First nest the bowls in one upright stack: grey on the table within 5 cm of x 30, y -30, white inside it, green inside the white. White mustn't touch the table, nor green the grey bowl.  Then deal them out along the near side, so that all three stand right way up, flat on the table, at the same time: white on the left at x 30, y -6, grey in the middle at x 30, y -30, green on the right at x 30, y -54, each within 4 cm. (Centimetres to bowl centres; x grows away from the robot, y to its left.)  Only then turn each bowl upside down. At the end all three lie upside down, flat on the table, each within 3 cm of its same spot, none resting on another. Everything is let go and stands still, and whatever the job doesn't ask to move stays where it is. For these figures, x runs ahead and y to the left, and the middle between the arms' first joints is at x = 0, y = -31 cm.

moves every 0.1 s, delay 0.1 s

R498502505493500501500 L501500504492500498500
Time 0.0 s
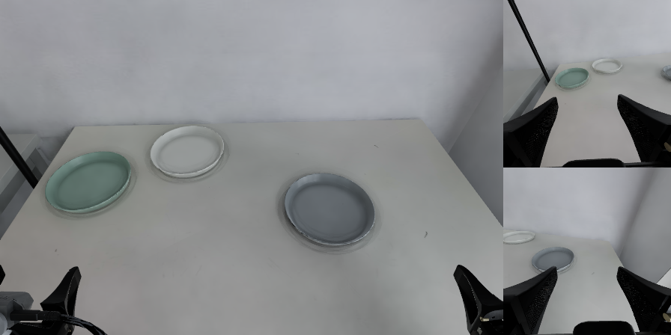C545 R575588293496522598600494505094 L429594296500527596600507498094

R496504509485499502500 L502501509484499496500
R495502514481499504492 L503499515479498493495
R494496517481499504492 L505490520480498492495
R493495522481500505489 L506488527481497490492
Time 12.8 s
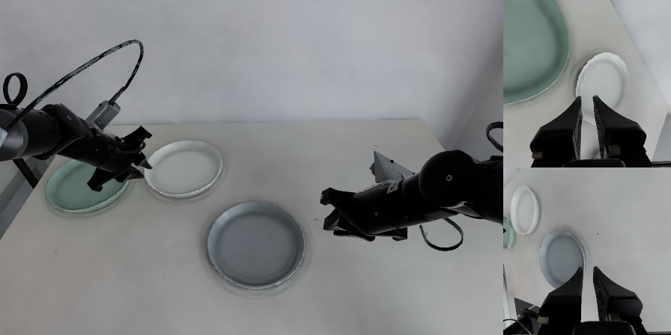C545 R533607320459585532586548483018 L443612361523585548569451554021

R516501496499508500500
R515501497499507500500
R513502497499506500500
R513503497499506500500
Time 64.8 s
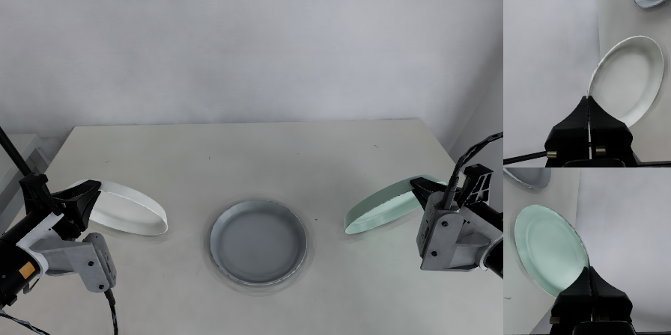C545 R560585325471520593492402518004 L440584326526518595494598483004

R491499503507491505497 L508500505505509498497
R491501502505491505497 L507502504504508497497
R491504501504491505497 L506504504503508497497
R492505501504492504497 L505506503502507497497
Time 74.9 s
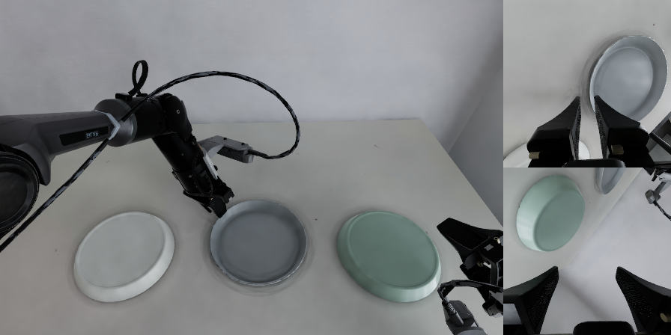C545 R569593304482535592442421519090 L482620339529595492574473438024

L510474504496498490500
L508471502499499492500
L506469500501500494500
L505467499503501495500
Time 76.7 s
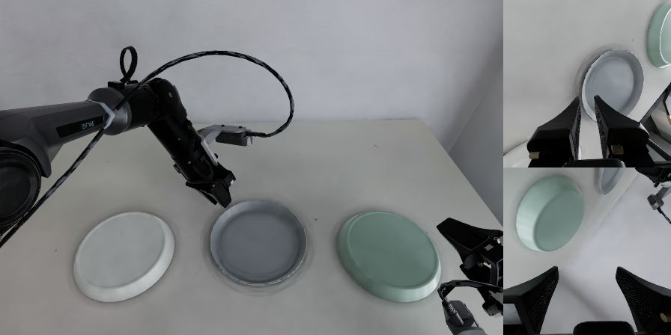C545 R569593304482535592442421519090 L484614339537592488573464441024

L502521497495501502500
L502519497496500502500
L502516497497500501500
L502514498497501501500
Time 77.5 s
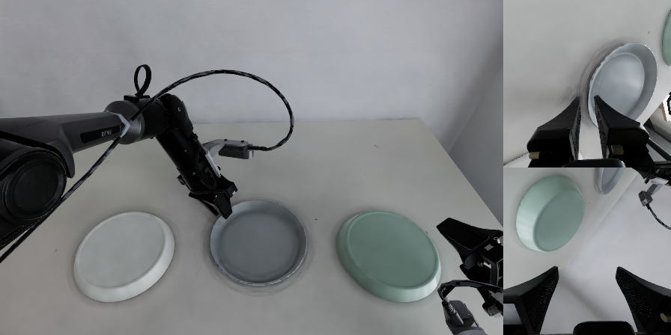C545 R569593304482535592442421519090 L484622339535592482573462444024

L503507498
L502505499
L502505499
L502505499
L502505499
L502504499
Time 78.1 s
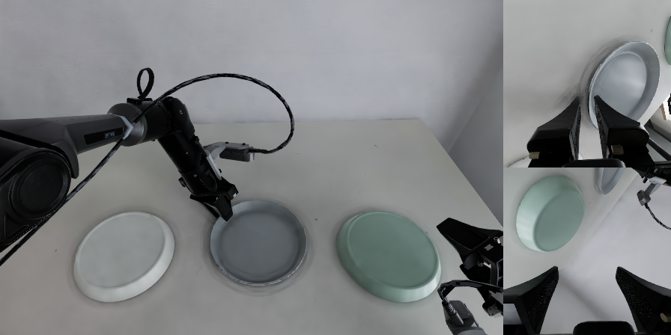C545 R569593304482535592442421519090 L485623339534592481573461443024

L501502499
hold
hold
hold
L500501500500500501476
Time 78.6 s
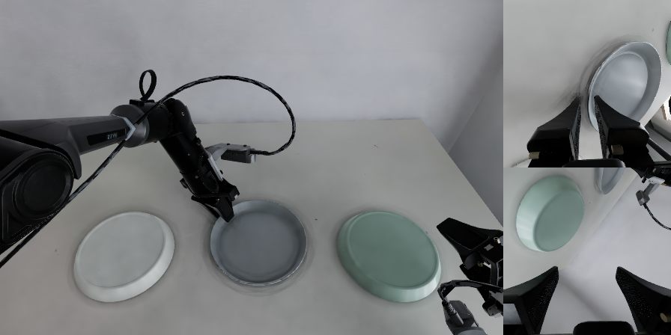C545 R569593304482535592442421519090 L485624338534592481573461443024

L500501500500500501476
L500500500500500501490
hold
hold
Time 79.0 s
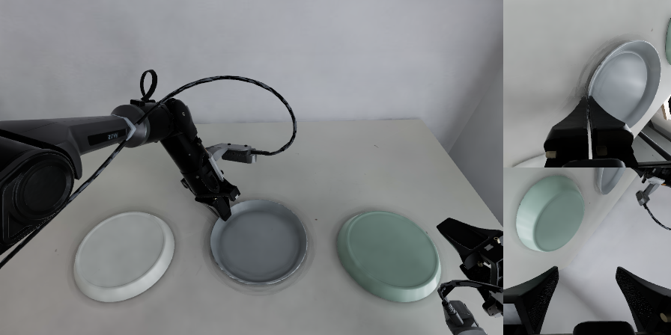C545 R569593304482535592442421519090 L485624338534592481573461443005

hold
L500483502507501500496
L501466503515503499496
L503454504521505498496
L504448506525506498497
L504455505525507499497
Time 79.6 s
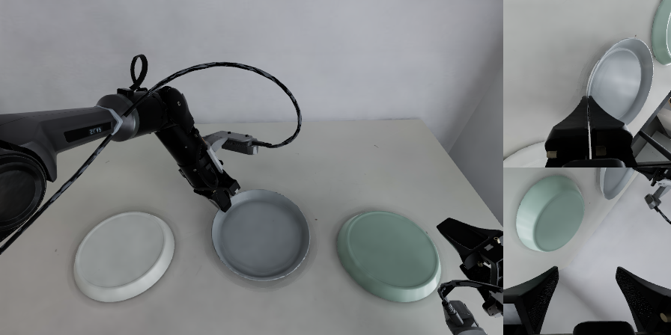C545 R569593304482535592442421519090 L486612339535594495570471435003

L504462505525507500497
L504469505525508500497
L504473507526509501497
L505475508526509501497
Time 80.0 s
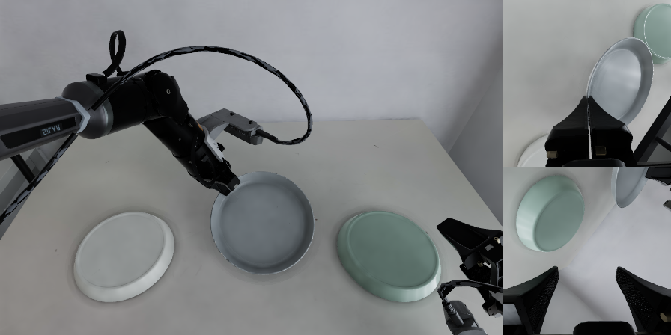C545 R569593304482535592442421519090 L488602338536592514563487423003

L506475509527509502497
L506475509527509502497
L507474509528510501497
L507475509528510501497
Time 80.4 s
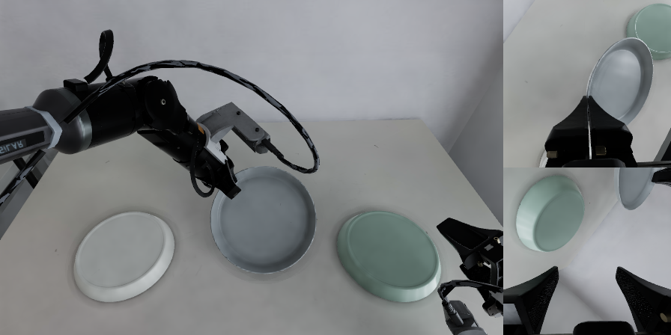C545 R569593304482535592442421519090 L490597337537588531553507416003

L507475510528510502497
L508475510529510502497
L508475510529510502497
L508474510530511502497
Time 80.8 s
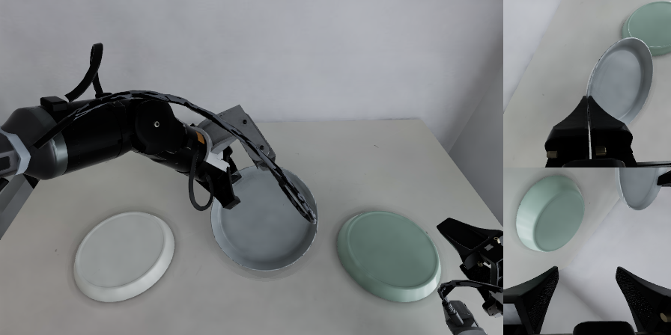C545 R569593304482535592442421519090 L492592336540580545542528413003

L509472509530511501497
L510472508531511501497
L510471508531511501497
L511471507531511501497
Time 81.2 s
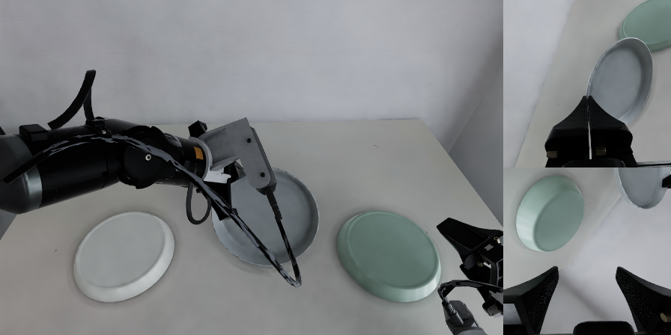C545 R569593304482535592442421519090 L494589334544570556529548417003

L511471507531512501497
L512472505532512501497
L513472504532513500497
L513473502532513500497
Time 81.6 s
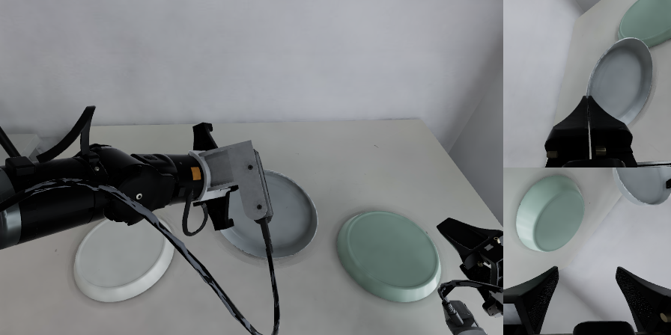C545 R569593304482535592442421519090 L496587333550558565517567427003

L514473501532513500497
L514473500532513500497
L515474499532513500497
L515475497533514499497
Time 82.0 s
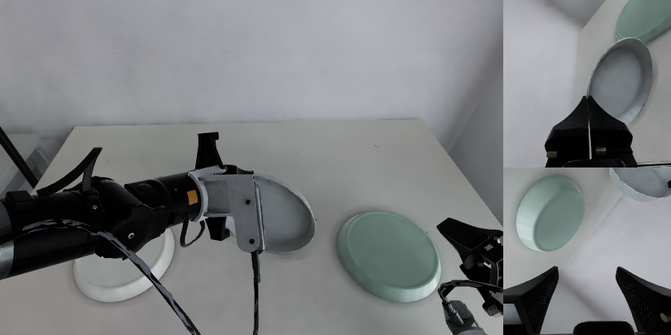C545 R569593304482535592442421519090 L498586331557545569505582443003

L514476495533514499497
L515483494532515500497
L515488494530515500497
L513489497523511499497
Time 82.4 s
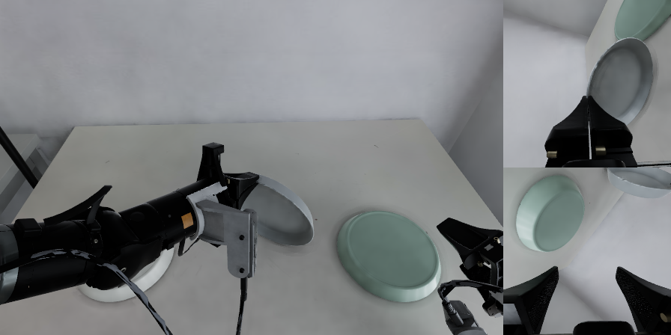C545 R569593304482535592442421519090 L500585328566529569494594466003

L511492498518509498497
L509495499515507498497
L508497499513507498497
L507499499512506498497
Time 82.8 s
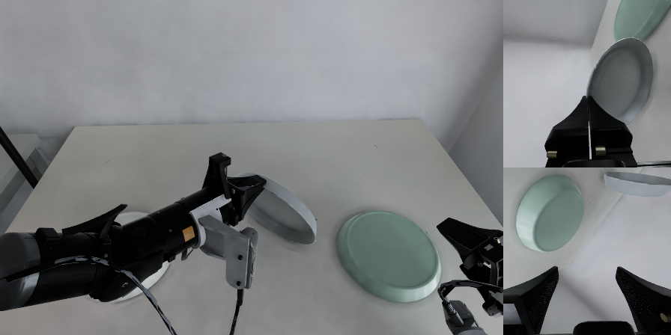C545 R569593304482535592442421519090 L502585327571521567491597479003

L506502499511506499497
L506504498510506499497
L505505498509506499497
L504504498507504499497
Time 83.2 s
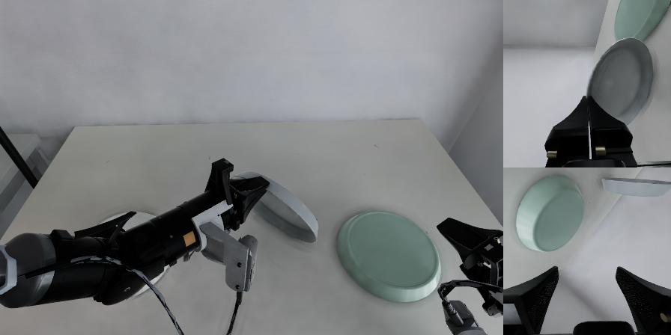C545 R569593304482535592442421519090 L503586327574516566491599486003

L503503498505503499497
L503503498503503500497
L502503499503502500497
L502503499503502499497
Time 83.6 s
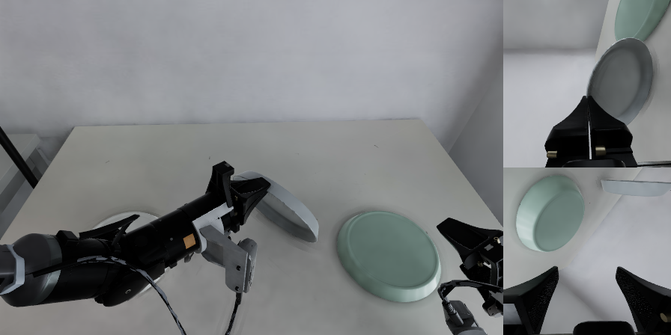C545 R569593304482535592442421519090 L504586326574515565490599488003

L502503499503502499497
L502502499
L501502499
hold
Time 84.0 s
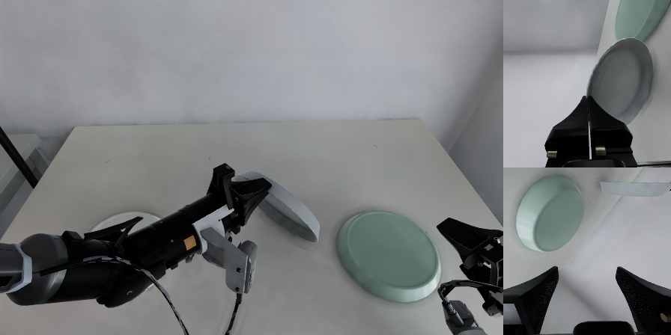C545 R569593304482535592442421519090 L504586326575513565491599491003

hold
hold
hold
hold
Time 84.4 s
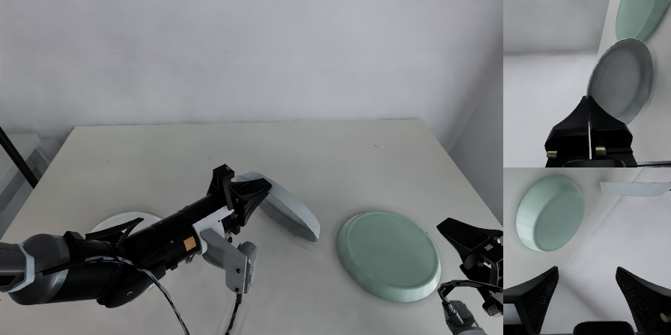C545 R569593304482535592442421519090 L504586326576512564491599492003

L500501500499500500514
L500501500499500500509
L500500500499500500505
L501496501
L500497501
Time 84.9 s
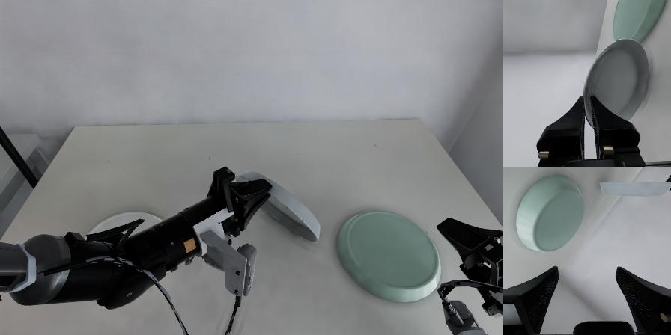C545 R569593304482535592442421519090 L504587326576514564490599490013

L500497501
L498497498500500500505
L495497495500499500505
L493495492501499499509
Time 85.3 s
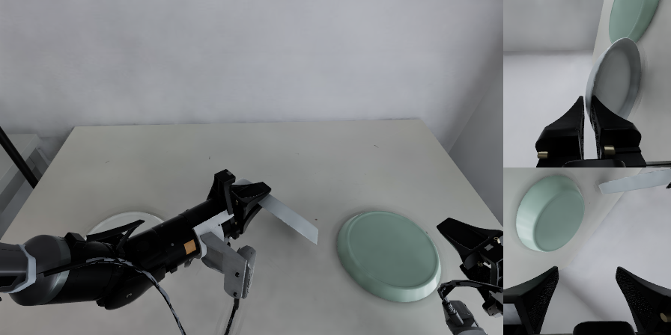C545 R569593304482535592442421519090 L503591325575519564487598487017

L492491492502499498507
L492490493503498498510
L492490493503498498507
L491491492503498498511
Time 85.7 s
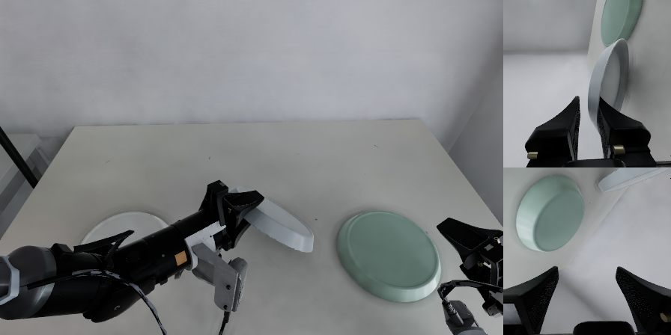C545 R569593304482535592442421519090 L500593322573522564485598484029

L492492491503498498508
L492493491502498499511
L492494492502498500508
L493496492502498500512
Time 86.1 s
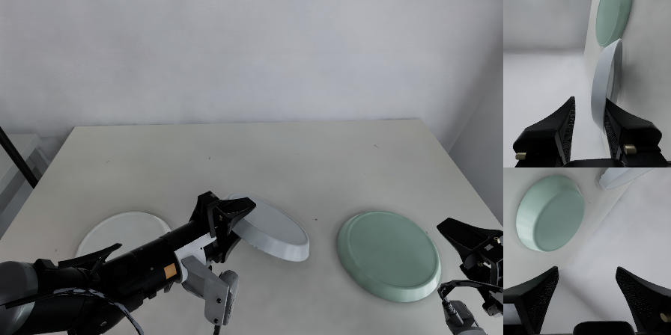C545 R569593304482535592442421519090 L496595319572525565483597482043

L493498493501498500509
L494500494501498501513
L495502495500498501510
L497503496500499502512
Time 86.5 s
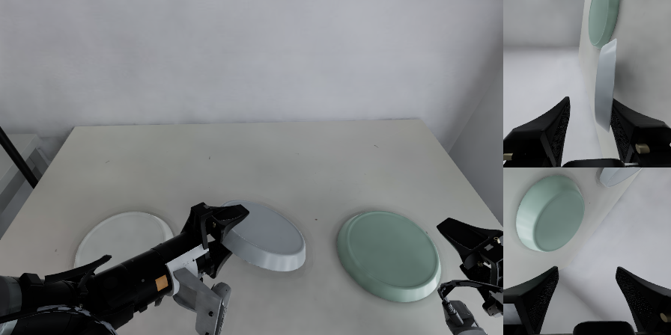C545 R569593304482535592442421519090 L493598316569530565479595478060

L498503497499499503508
L499504499498499504511
L500505500497499504508
L501505501497499504511
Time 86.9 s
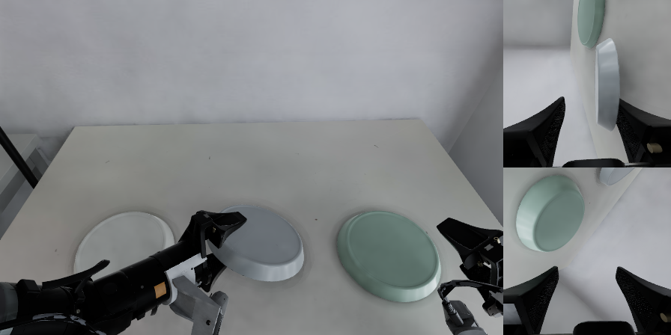C545 R569593304482535592442421519090 L491604314566540564473592471074

L503504502497499505508
L505502504497499504506
L506502505497499504500
L506501506498499504500
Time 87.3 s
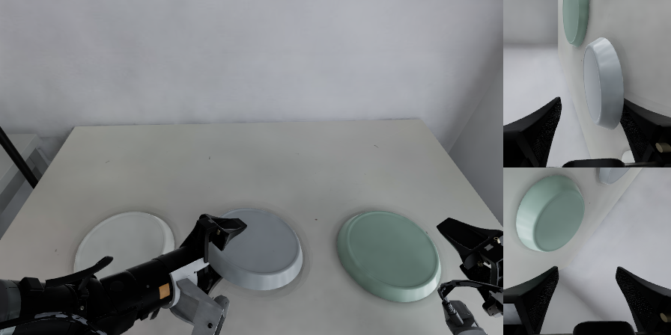C545 R569593304482535592442421519090 L491608313561549562466587464084

L507501505497500504500
L506503505497500505500
L506504505496500505500
L507505505496500505505
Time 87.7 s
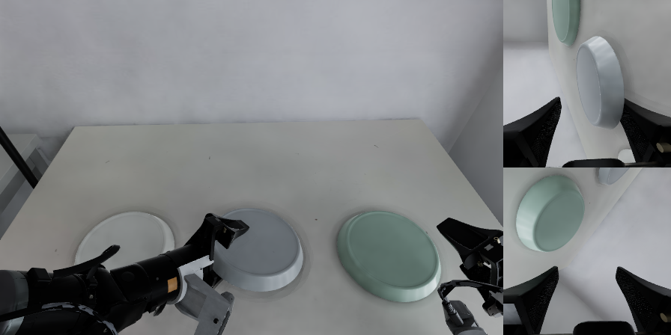C545 R569593304482535592442421519090 L491611314557557559460582458084

L507505505496500505505
L507505505496500505500
L507506505496500505500
L502502499497501504500
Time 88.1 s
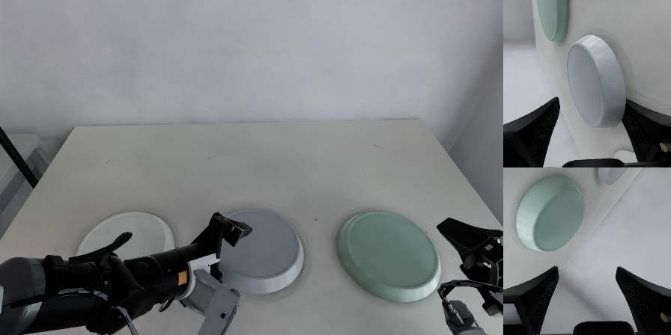C545 R569593304482535592442421519090 L491615315552566555455576452088

L497498494
L494495490
L492494488
L491495487
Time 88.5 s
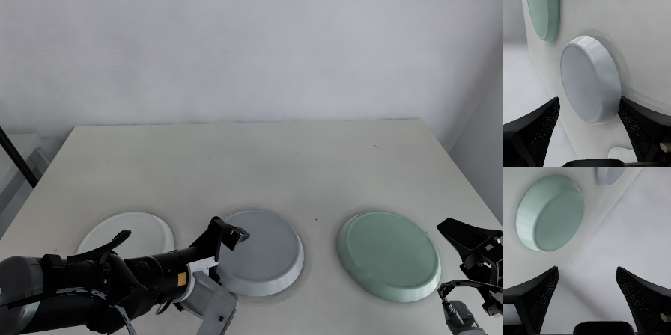C545 R569593304482535592442421519090 L488616312550568553453573450088

L490495487501501500500
L488493485502501499500
L485492481502501499500
L488478485506501495500
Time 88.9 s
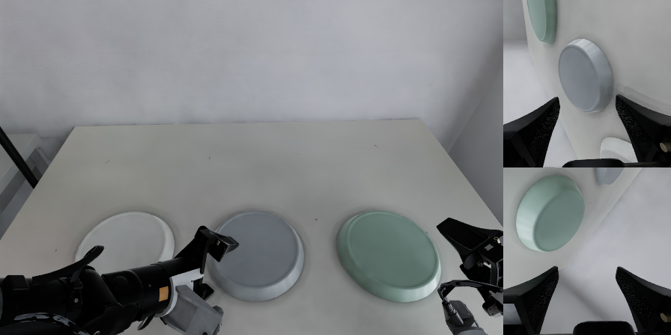C545 R569593304482535592442421519090 L484614307550568554454574451088

L494463490511502491500
L499452496514501487500
L502448499515501486500
L503464501510501491500
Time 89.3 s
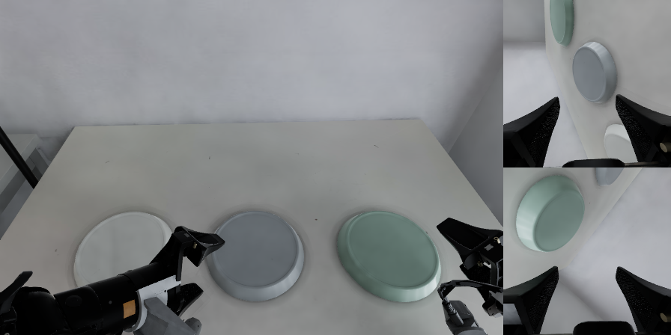C545 R569593304482535592442421519090 L481601304558555561463584460088

L503480502506501495500
L503491502503501498500
L503495502
L503495502
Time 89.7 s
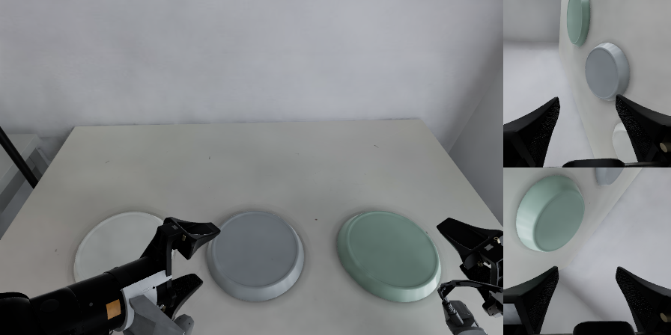C545 R569593304482535592442421519090 L482597304560550562466586463088

L503496502
L503496502
L503496502
L502496502
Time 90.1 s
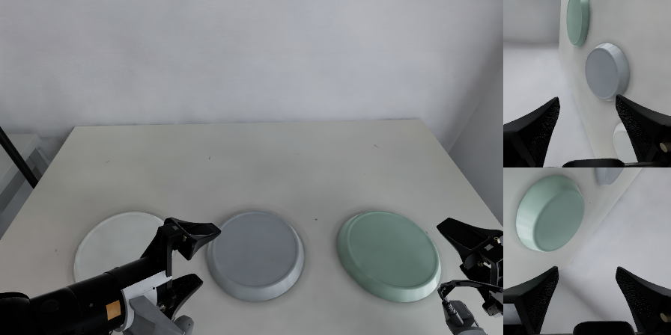C545 R569593304482535592442421519090 L482597304560550562466587464088

L502496502
L502497502
L501498501
hold
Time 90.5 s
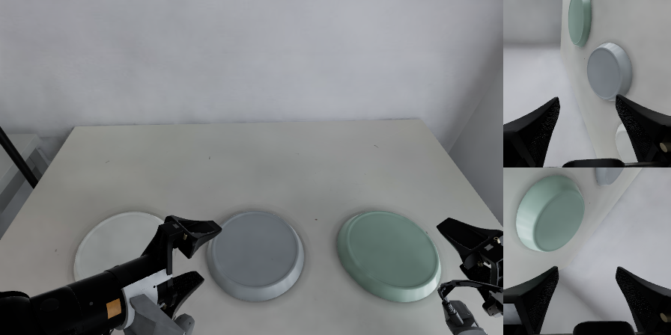C545 R569593304482535592442421519090 L482596304561549563466587465088

hold
hold
hold
hold
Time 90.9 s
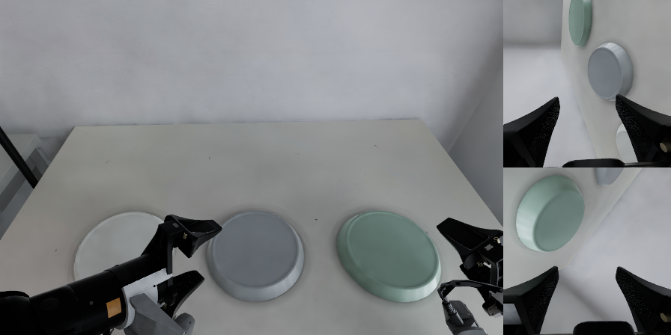C545 R569593304482535592442421519090 L482596304561549563466587465088

hold
hold
hold
hold
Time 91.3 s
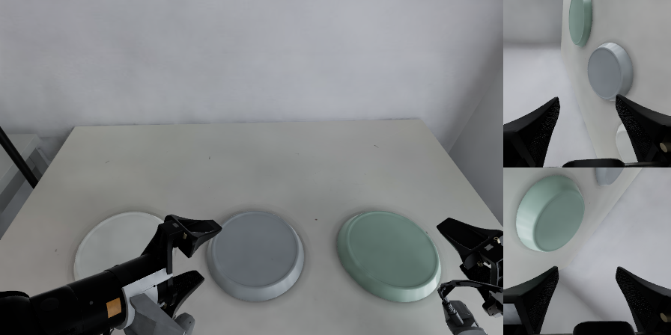C545 R569593304482535592442421519090 L482596304561549563466587465088

hold
hold
hold
hold
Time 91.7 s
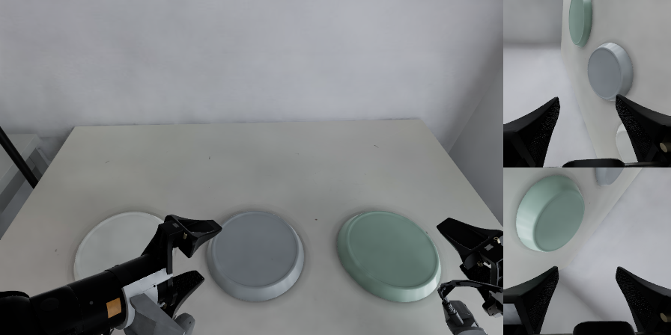C545 R569593304482535592442421519090 L482596304561549563466587465088

done
